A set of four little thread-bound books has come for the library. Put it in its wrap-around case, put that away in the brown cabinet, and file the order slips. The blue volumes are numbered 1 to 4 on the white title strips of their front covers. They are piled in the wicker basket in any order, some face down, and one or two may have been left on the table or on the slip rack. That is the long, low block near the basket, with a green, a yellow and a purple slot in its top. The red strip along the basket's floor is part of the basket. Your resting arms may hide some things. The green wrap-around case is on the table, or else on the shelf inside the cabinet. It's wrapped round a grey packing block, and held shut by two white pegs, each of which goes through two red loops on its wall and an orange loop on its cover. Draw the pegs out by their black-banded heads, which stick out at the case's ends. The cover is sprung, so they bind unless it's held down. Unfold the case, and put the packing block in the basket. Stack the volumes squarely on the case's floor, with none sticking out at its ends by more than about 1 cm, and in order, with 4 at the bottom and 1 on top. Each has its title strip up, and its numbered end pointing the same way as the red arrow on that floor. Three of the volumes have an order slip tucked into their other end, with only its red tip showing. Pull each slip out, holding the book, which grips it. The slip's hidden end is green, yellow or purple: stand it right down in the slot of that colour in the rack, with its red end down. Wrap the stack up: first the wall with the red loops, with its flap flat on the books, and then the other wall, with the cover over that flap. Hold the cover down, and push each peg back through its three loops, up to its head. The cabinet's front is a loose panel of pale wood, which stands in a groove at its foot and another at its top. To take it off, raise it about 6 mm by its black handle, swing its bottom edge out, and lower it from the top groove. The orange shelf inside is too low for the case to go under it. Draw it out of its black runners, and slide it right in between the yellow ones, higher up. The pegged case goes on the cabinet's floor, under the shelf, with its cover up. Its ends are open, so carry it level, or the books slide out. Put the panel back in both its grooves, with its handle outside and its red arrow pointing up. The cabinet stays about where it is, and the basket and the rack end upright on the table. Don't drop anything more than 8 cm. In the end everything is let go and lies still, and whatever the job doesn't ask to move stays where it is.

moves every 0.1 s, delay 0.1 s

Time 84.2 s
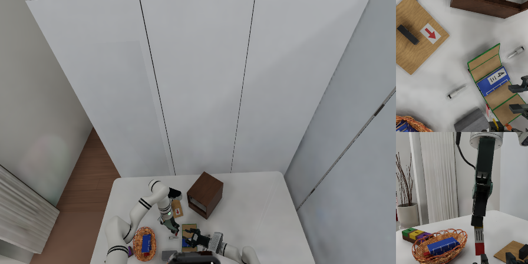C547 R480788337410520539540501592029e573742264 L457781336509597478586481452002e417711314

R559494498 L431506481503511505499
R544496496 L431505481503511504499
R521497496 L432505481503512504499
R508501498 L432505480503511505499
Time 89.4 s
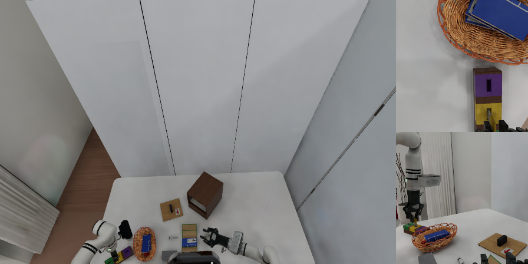C547 R499786336410521539540500592029e583738262 L384803315485598491553500415015e379713274

L502484503500503499540
L504480505500507499540
L515480514499524497528
L524483522497540494509
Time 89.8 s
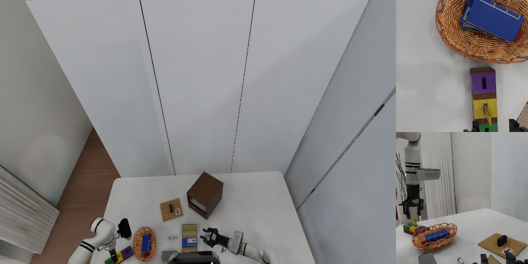C547 R499786336410521539540500592029e583738262 L386796317486599491538497407054e379710276

L530485527497545493500
L529485527498544494500e507496525
L529485526498544494500e509497524
L530486525498544494500
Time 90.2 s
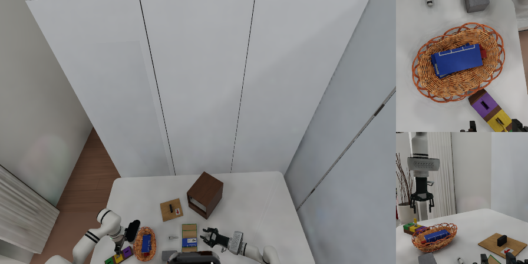C547 R499786336410521539540500592029e583738262 L398790327491599495471492405054e380706285

L530486526499545494500
L530486526500545495500
L529485526500544495500
L530485526501545495500
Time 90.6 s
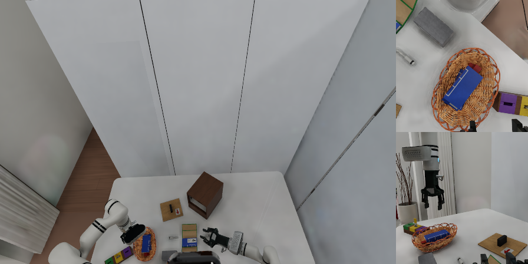C547 R499786336410521539540500592029e583738262 L409785336496600497417495444054e384703294

L530488525501543496500e515498521
L529492523501541496500e517501520
L519505514501523498500
L508516506501506499500
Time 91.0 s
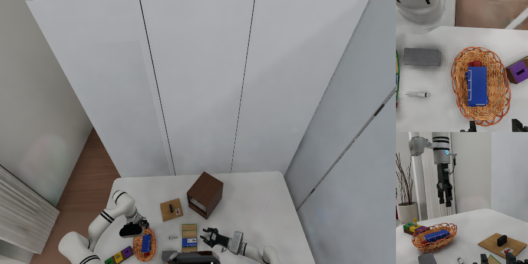C547 R499786336410521539540500592029e583738262 L419783344500600500400500493054e389703301

L502514500
L501505500
hold
hold
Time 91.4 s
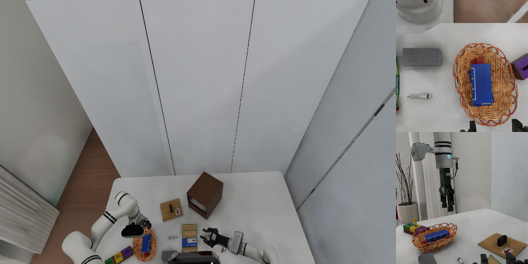C547 R499786336410521539540500592029e583738262 L419786344500600500400500494055e390705300

hold
L501509494
L501518488
L501533478
L501541474
L502534479
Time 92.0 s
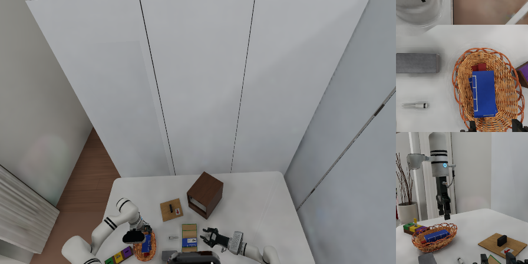C547 R499786336410521539540500592029e583738262 L419797337499600500400499494055e389710296

L502522490
L502517498
L500517498
L500517499
